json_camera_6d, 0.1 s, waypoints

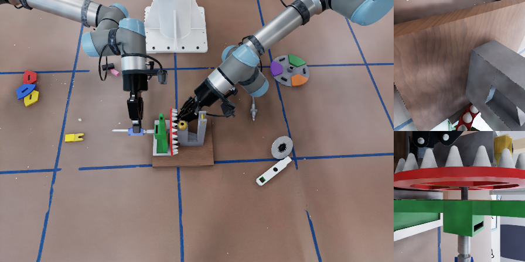R -183 -8 774, 3 100 8, 5 8 -100, 23. L -67 -29 840, -71 64 29, 7 47 -88, 17. Camera 804, 4 -43 -90
{"right": {"position": [-0.183, -0.008, 0.774], "rotation": [0.998, -0.031, 0.047, 0.049, 0.082, -0.995], "gripper": 0.023}, "left": {"position": [-0.067, -0.029, 0.840], "rotation": [0.699, 0.605, 0.382, 0.070, 0.474, -0.878], "gripper": 0.017}}

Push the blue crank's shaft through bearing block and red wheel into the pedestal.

{"right": {"position": [-0.179, -0.008, 0.774], "rotation": [0.999, -0.018, 0.049, 0.050, 0.081, -0.995], "gripper": 0.000}, "left": {"position": [-0.066, -0.029, 0.840], "rotation": [0.698, 0.606, 0.381, 0.067, 0.474, -0.878], "gripper": 0.000}}
